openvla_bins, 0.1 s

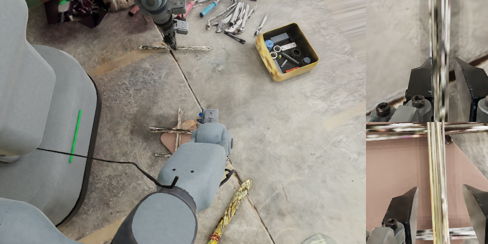R 73 77 944, 1 11 99, 100 7 -2, 35. L -33 -307 1098, 21 30 93, -1 95 -30, 16. Camera 979, 0 -31 -95

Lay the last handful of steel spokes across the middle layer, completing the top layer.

127 136 112 128 128 128 88 130 134 112 128 128 128 0
